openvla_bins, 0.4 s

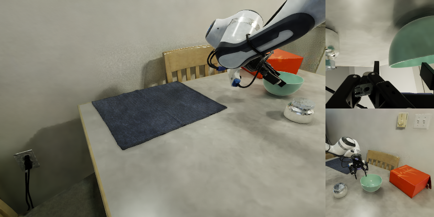R 456 -114 720, 85 48 23, 16 -64 75, 63. Camera 356, -1 -86 -51

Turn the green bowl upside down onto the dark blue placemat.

146 141 134 128 128 127 105
